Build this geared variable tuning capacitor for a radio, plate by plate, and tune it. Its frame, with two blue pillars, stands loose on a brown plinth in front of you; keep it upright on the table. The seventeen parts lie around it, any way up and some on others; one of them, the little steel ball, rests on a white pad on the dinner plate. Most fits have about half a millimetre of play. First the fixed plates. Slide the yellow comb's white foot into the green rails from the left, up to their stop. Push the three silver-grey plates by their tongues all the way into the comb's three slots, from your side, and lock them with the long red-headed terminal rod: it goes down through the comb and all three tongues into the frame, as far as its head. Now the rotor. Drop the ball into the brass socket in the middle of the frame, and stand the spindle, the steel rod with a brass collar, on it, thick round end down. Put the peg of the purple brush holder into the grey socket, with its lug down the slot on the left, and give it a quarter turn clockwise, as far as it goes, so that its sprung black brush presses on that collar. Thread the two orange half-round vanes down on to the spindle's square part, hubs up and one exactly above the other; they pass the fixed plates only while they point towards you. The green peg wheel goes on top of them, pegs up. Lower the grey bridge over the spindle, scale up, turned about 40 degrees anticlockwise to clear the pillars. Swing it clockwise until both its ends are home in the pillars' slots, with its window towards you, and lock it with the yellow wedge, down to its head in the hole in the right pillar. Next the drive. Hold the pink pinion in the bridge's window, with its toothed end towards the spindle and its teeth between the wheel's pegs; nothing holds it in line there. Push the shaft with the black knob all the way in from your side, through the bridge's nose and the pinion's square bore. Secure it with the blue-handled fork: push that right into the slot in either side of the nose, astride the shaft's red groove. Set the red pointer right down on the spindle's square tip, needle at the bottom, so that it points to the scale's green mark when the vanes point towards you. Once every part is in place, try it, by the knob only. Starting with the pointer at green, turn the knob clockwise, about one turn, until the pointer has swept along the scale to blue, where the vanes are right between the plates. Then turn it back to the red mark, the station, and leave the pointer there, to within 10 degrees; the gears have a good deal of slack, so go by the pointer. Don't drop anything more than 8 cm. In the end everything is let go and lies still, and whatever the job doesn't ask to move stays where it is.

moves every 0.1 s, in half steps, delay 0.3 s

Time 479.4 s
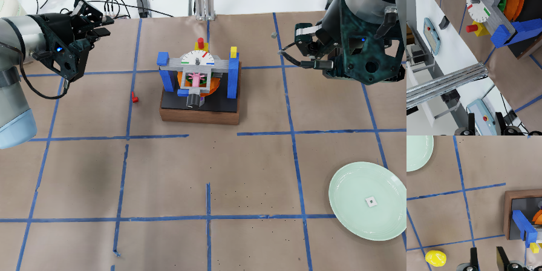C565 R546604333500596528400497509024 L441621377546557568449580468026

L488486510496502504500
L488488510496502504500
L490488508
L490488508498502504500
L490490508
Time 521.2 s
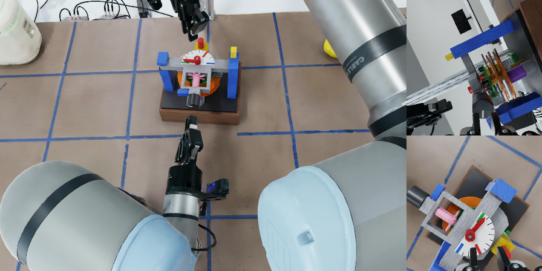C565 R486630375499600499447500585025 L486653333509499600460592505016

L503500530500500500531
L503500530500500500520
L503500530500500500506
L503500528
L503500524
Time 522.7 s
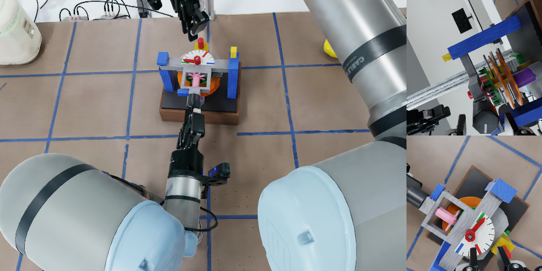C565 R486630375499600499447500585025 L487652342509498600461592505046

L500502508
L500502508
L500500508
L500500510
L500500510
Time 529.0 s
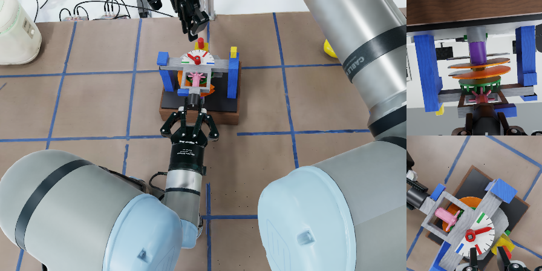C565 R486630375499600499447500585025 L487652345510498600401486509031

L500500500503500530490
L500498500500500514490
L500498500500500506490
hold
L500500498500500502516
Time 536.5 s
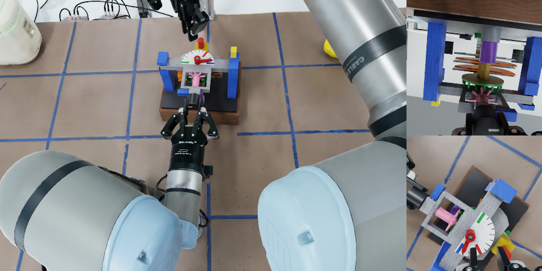C565 R486630375499600499447500585025 L487652345510498600401507510031

L500500500503500524490
L500500500500500510490
hold
hold
hold
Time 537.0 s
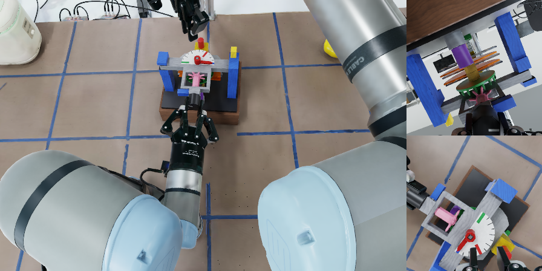C565 R486630375499600499447500585025 L487652345510498600408463508031

hold
L500500500498500478490
L500500500497500458490
L500500500492502418490
L500500500490502384490
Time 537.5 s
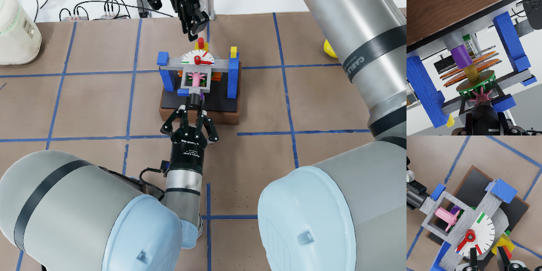C565 R486630375499600499447500585025 L487652345510499600408461508031

L500500500487502358490
L500500500485502344490
L500500500485502336490
L500500500484502332490
L500500500484502330490
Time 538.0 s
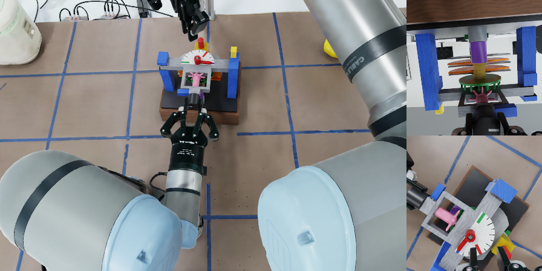C565 R486630375499600499447500585025 L487652345510498600401504510031

L500500500484502328490
L500500500484504326490
L500500500482504326490
L500500500482504324490
L500500500482504324490
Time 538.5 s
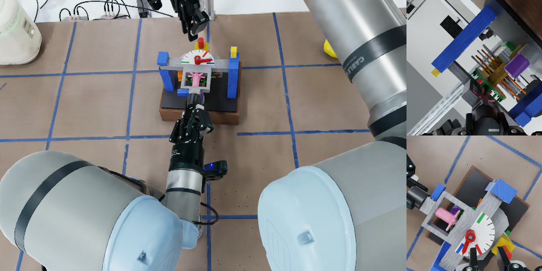C565 R486630375499600499447500585025 L487652345509498600439579507031

L500500500482502322490
L500500500482502322490
L500500500485502340490
L500500500487502360490
L500500500490502400490
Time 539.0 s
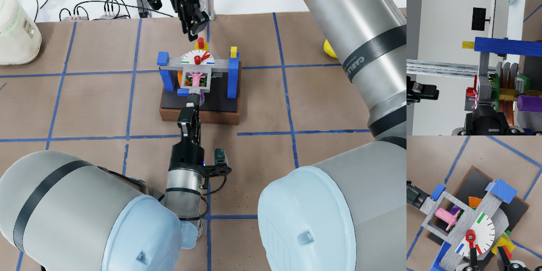C565 R486630375499600499447500585025 L487652345510498600521598499031

L500500500495502436490
L500500500497500464490
L500500500498500482490
L500500500500500490490
hold
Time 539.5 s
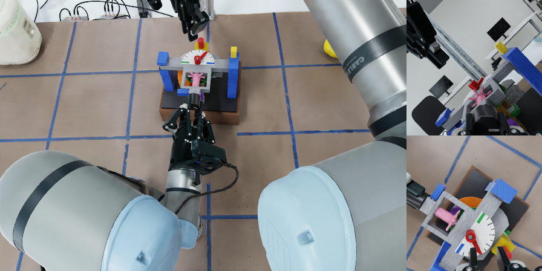C565 R486630375499600499447500585025 L487652345510499600575566494031

hold
hold
hold
hold
L500500500500500502518
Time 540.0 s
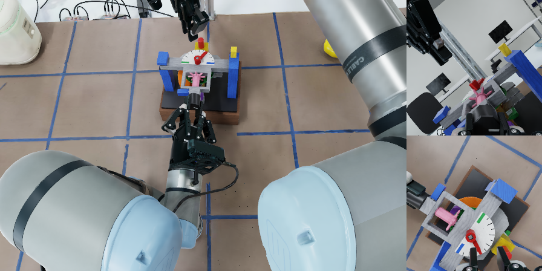C565 R486630375499600499447500585025 L487652345510498600579561493031

L500500500500500502518
L500500500500500504518
L500500500500500502518
L500500488500500502515
L498500478
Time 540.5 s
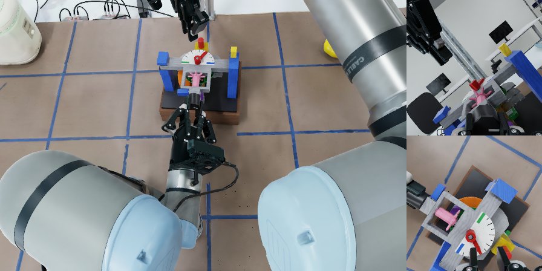C565 R486630375499600499447500585025 L487652345510498600579561494032

L497500474
L497494470
L497490470
L497486470
L497484470
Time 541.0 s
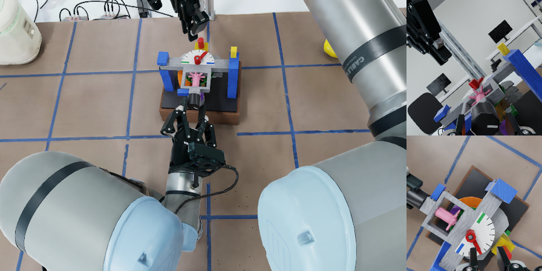C565 R486630375499600499447500585025 L487653344510498600578562493048

L497484472
L497486474
L499468468
L499452462
L499456468
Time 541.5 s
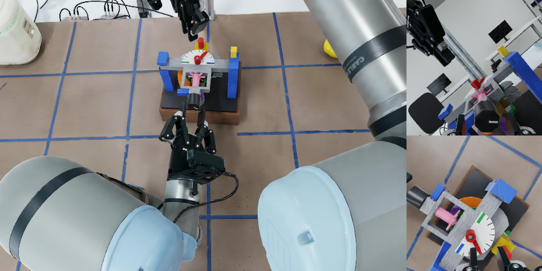C565 R486630375499600499447500585025 L487651339510498600578562493048

L499466476
L500480484
L498488492
L500494496
hold
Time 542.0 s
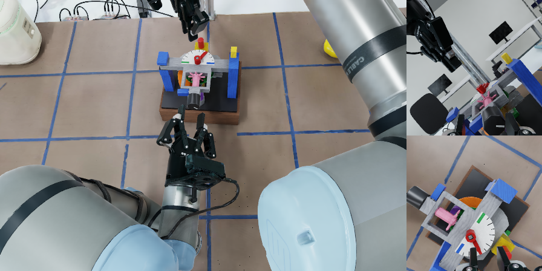C565 R486630375499600499447500585025 L486646335510498600578562494048

hold
L500504502
L500504502
L500504502
L500504502
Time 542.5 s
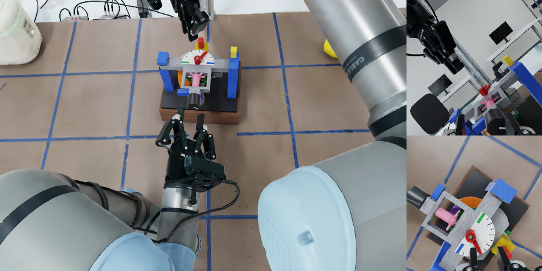C565 R486630375499600499447500585025 L486644334510498600578562494048

hold
hold
hold
hold
hold
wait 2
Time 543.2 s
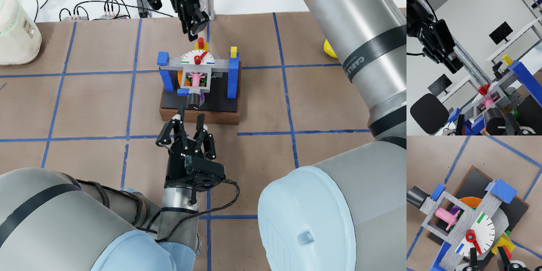C565 R486630375499600499447500585025 L486645334510498600578562494048

hold
hold
hold
hold
hold
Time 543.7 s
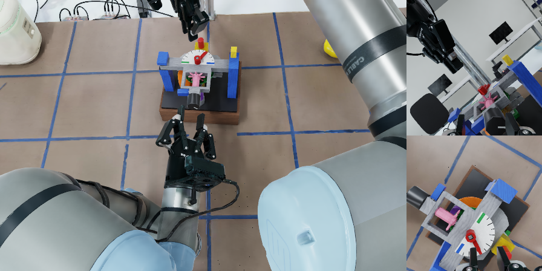C565 R486630375499600499447500585025 L486645334510498600578562494048

hold
hold
hold
hold
hold
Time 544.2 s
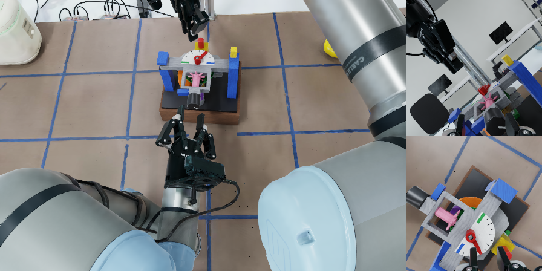C565 R486630375499600499447500585025 L486645334510498600578562494048

done
